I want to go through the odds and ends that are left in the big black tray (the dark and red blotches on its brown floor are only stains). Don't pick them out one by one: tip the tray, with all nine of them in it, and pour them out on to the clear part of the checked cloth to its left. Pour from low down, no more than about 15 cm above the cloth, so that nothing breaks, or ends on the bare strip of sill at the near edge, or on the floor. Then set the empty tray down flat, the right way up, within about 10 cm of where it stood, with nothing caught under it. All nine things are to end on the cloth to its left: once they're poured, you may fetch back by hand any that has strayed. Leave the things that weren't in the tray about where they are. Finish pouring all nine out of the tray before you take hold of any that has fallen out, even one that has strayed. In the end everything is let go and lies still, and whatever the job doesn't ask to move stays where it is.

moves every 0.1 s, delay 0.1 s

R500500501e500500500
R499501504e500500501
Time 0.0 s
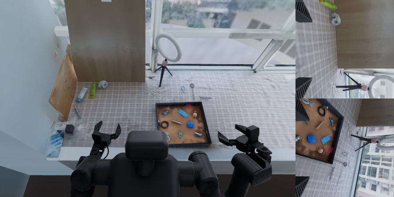C558 R609737356469558575592499538108e593751258 L443773382516526595599499484108e423747235

R498503508501499499500e500501502
R496504512e500502504
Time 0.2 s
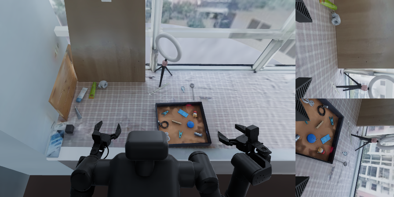C558 R609737357470558576593499538108e594750258 L443773382516526595599499484108e423747235

R495506516501499500500e501502505
R493506520502498499500e501502506
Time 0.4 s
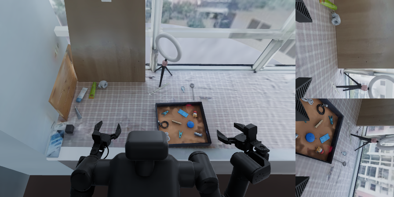C558 R609738360470558576592498538108e594751259 L443773382516526595599499484108e423747235

R491507523502498499500e501503507
R488508526503498499500e501503508
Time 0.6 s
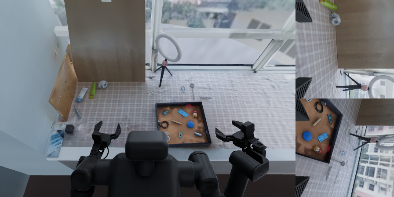C558 R608740364470557577592496539108e594751260 L443773382516526595599499484108e423747235

R485508529503498499500e501503509
R483509531503498499500e501503510
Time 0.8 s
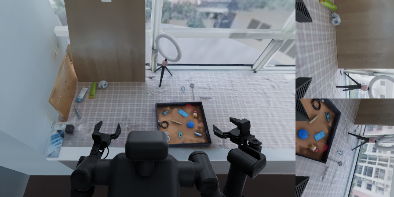C558 R606741370470555578592494540108e594752262 L443773382516526595599499484108e423747235

R479508533504497499500e501503511
R475509534504497500500e500504511
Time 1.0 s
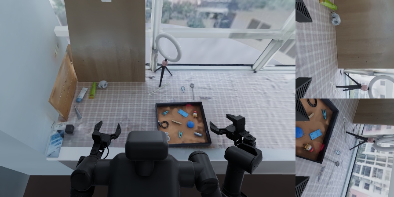C558 R603743375470554578591493540108e594752263 L443773382516526595599499484108e423747235

R472509535505498500500e500504511
R469508535505498500500e500504511
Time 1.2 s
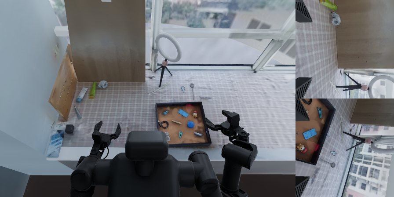C558 R598745384470551580591490541108e594753266 L443773382516526595599499484108e423747235

R465508534504498501500e501503513
R462507533505498502500e500503513
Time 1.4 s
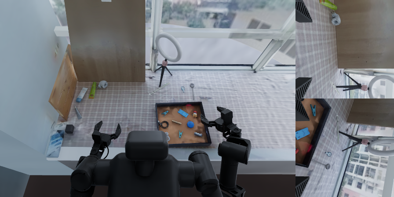C558 R592747392469548582591489540108e594754268 L443773382516526595599499484108e423747235

R459507531505498502500e499504512
R458508529504499503500e499503512
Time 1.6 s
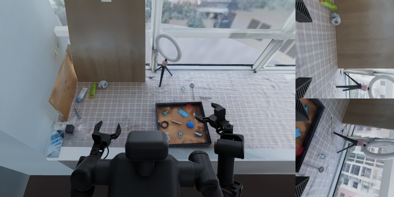C558 R587747397469545583591488541108e594755270 L443773382516526595599499484108e423747235

R455507526504500503500e499503512
R454508522503501504500e499503511
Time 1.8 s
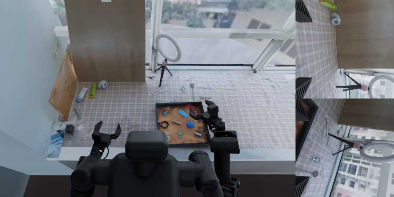C558 R579749403468542585591488540108e594755272 L443773382516526595599499484108e423747235

R452509518503501505500e498503511
R454511515502501504500e498503510
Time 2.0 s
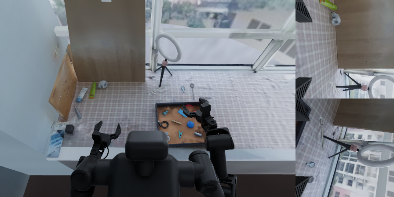C558 R570751408469539587592490538108e594756275 L443773382516526595599499484108e423747235

R453513511500501504500e498502511
R455513507500502505500e499502511
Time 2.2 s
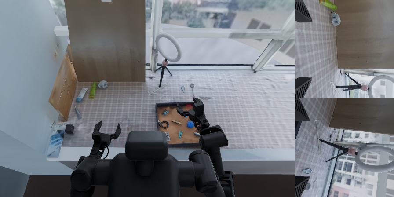C558 R561753412469536588593492536108e593757277 L443773382516526595599499484108e423747235

R456515502499503505500e498502509
R458519498497503504500e498502509
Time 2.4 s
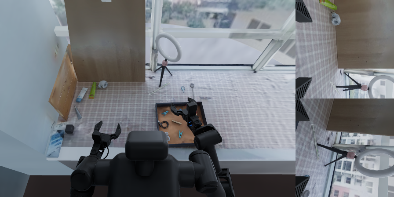C558 R553755414471534589594495533108e593757279 L443773382516526595599499484108e423747235

R460519494497503504500e498502509
R464521491496504503500e499501508
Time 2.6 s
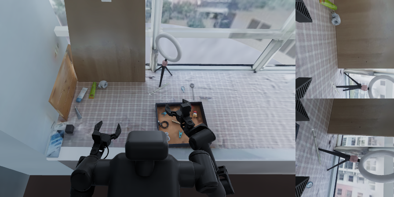C558 R543760414473536590596499529108e592758281 L443773382516526595599499484108e423747235

R466524487494504502500e499501508
R469524484494504502500e499501508
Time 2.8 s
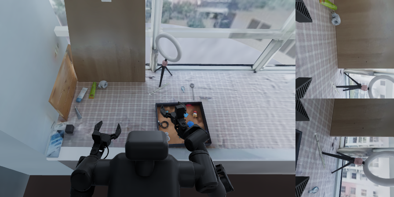C558 R537764412476538589597502525108e592758282 L443773382516526595599499484108e423747235

R473525481494504501500e499501506
R476526479493504500500e499501505
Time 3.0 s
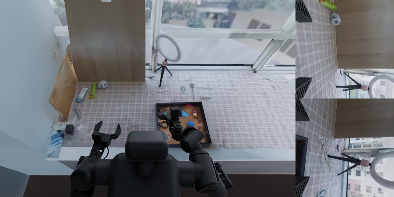C558 R532768409479541589598504522108e592758283 L443773382516526595599499484108e423747235

R479525477493504500500e499501506
R482524476493504499500e499500505
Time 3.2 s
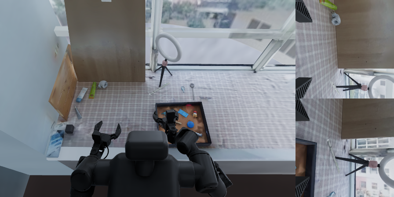C558 R527775404483546587599505516108e591758284 L443773382516526595599499484108e423747235

R485524476492503498500e499501505
R487522477493503498500e499500505
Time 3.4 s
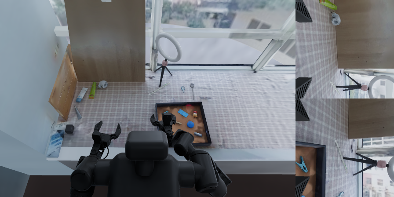C558 R524780399487551585599505513108e591758285 L443773382516526595599499484108e423747235

R491520478494503497500e500500503
R492519478494502497500e500500502
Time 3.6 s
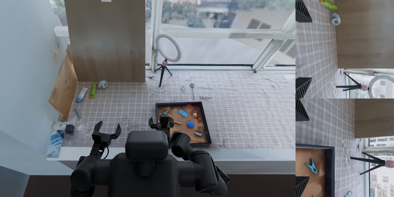C558 R522784394490556583599504509108e591758286 L443773382516526595599499484108e423747235

R495515481495502498500e501500502
R497512483496502498500e501499502
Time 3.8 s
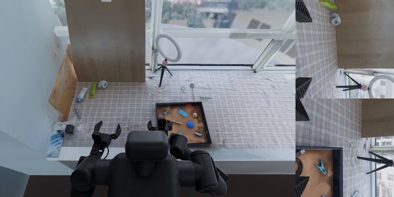C558 R521788390493559580600502507108e591759287 L443773382516526595599499484108e423747235

R498510486497501498500e501500502
R498507490498500498500e500500502
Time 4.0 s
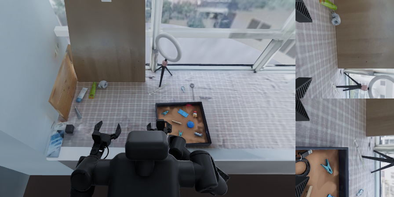C558 R521790386495561579600501506108e591758287 L443773382516526595599499484108e423747235

R499504495e500500502
R499502498e500500502
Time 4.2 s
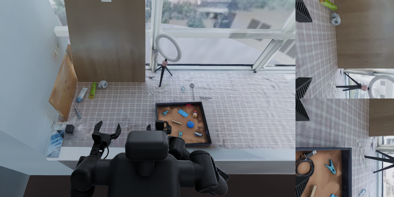C558 R520791385496562578600500506108e591758287 L443773382516526595599499484108e423747235

hold
hold
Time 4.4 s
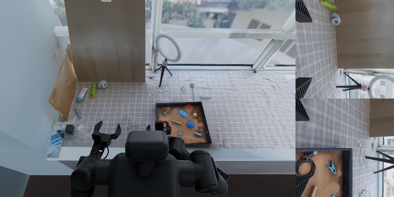C558 R520792384495562578600500506108e591758287 L443773382516526595599499484108e423747235

hold
hold
R502505500499500500460
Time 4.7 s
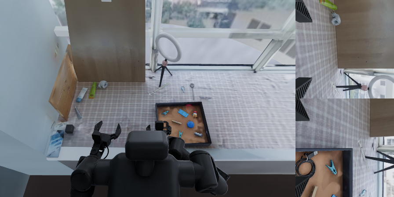C558 R520792384496562578600500506108e591758287 L443773382516526595599499484108e423747235

R503511499499500500460
R503514498500500500460 Le479495503
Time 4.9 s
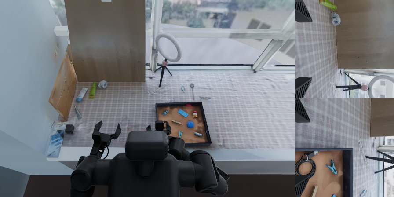C558 R520793385496563578600500506096e592758287 L443773382516526595599499484108e422747235

R502516497500500500460 Le474494504
R500517496499500500460 L502502499
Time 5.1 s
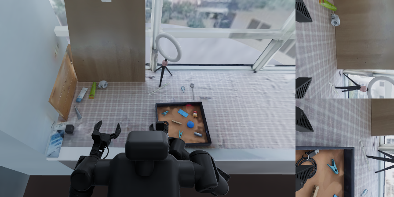C558 R521795385496562578600500506066e592758286 L442772382516526595599499484108e419746235

R500516497499500500467 L501502499
R500514498499500500480
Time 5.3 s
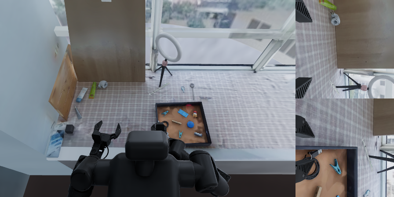C558 R521798384496562578600500506042e592758285 L443772382516526595599499484108e416746236

R500512498499500500492 Le487496503
R499509498 Le485496503
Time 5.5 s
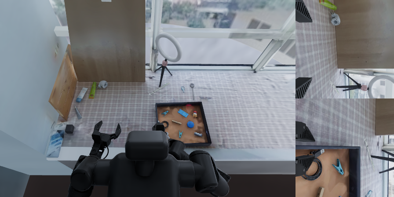C558 R521801384496563578600500505030e592758285 L442773382516526595599499484108e415745236

R499508498 L501501499
R499505498
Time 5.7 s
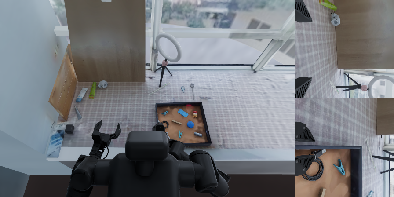C558 R522802384496563578600500505029e592758285 L443773382516526595599499484108e413745237

R499504498
R498502498500500500472
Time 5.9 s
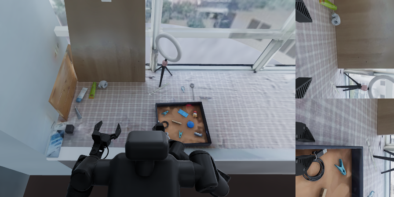C558 R522803384496563578600500505029e592758284 L443773382516526595599499484108e413744237

R498502498500500500471
R499502498499500500481
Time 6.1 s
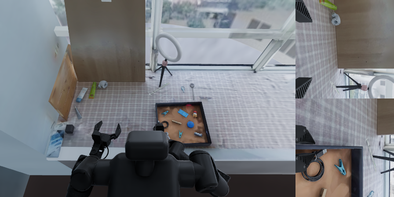C558 R521803384496562578600500505014e592758284 L443773382516526595599499484108e413744237

R501502498499500500493
R501502498499500500493
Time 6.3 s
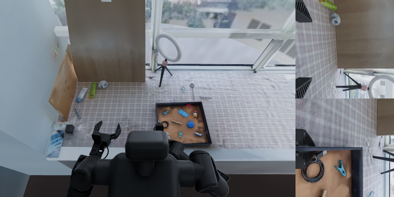C558 R521803384496562578600500506008e592758284 L443773382516526595599499484108e412744237

R501502498500500500493
R501492499499500503493 L495493500
R502483499499500506493 L490486500
R504465500500500511493 L484475501e487490498
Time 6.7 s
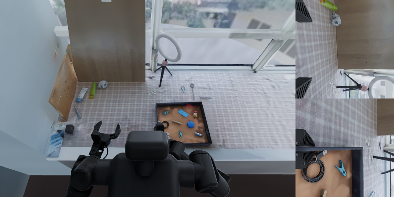C558 R521802384495563577600501506008e593758284 L442773381516527595599498484108e412744236

R507453500499500514493 L480470500e486488497
R509451501499500515493 L480471500
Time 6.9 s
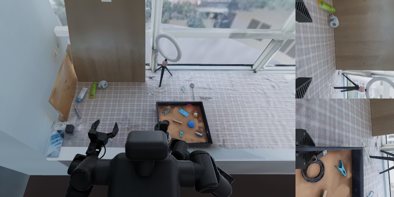C558 R522796384490563577599508506008e596756283 L439768381516527595599497484108e410742236

R511454502500500514493 L482474500
R507474501501501507493 L490485500
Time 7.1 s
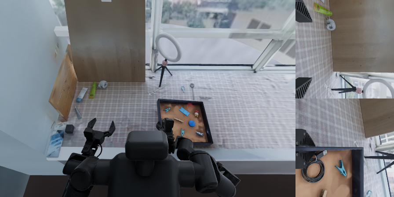C558 R524784384482562576597522506008e601752283 L434761381516527595599498484108e408740235

R503491501 L497494500
R500497500
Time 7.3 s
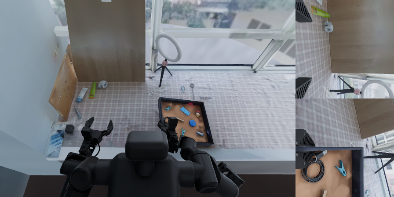C558 R525781384479561576597526505008e604750282 L432759382516526595599498484108e407739235

R500496501
R500496501
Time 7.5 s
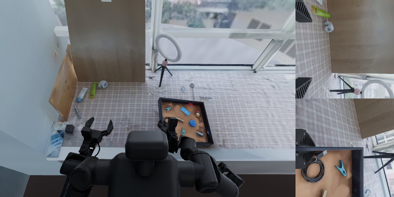C558 R525781384480562576597525505008e604750282 L432759381516527595599498484108e407739235

R500496501
R500496501
R500496501
R500497502
R501497502
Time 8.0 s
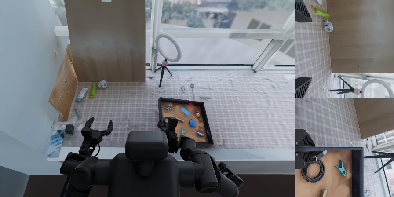C558 R525781384480561576597525505008e603750282 L432759381516526595599499484108e407739235

R501498501
R501498501
R497489501500499503493
R493479500500498506493
R487468500500497510493
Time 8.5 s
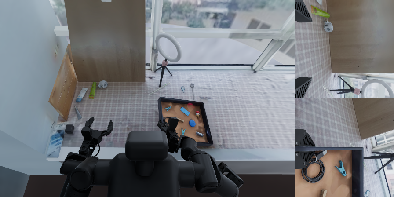C558 R525779383479561576596527505008e604750282 L432759381516526595599499484108e407739235

R483462499500496512493
R482460500500495512493
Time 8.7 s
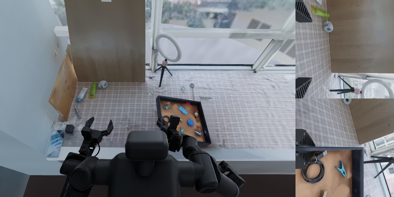C558 R522774383473560575594533507008e604750283 L432759381516526595599499484108e407739235

R482460500500495511493
R482459502500496511493
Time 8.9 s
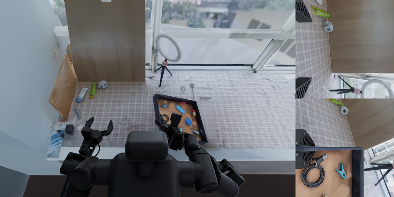C558 R518766382465558573590542510008e605749285 L432759381516526595599499484108e407739235

R481459503500496512493
R479458504500495512493
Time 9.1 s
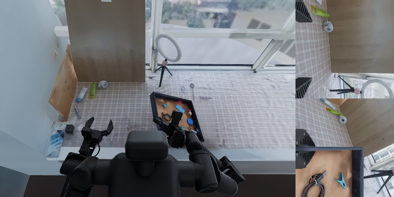C558 R513757381456556570585551512008e604750289 L432759381516526595599499484108e407739235

R478459504500495512493
R479459506500495512493
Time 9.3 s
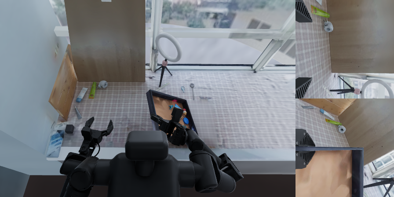C558 R508750381449553568580559515009e603751293 L432759381516526595599499484108e407739235

R479462506499495512492
R480462508499496512492
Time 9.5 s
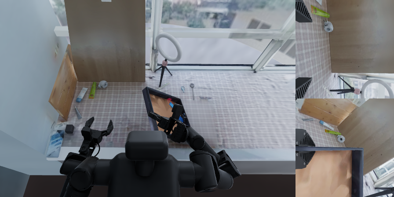C558 R504743382442549565574565517009e601751297 L432759381516526595599499484108e407739235

R480462509498495513492
R479463510498495513492
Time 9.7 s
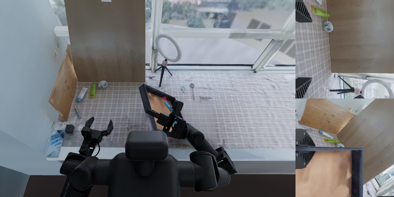C558 R499736383436545562567572517009e599752302 L432759381516526595599499484108e407739235

R480463513498496514492
R481465514497496515492
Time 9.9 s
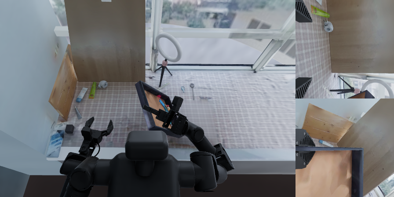C558 R496731384431542560562577518009e597752306 L432759381516526595599499484108e407739235

R482467514496495515492
R485470516495496516492
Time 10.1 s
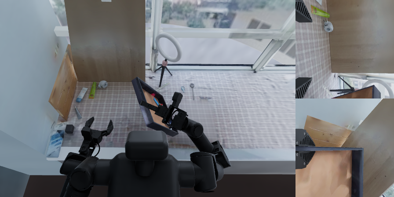C558 R493725387426536556553583517009e593753310 L432759381516526595599499484108e407739235

R487472518495498517492
R489477519495498516492
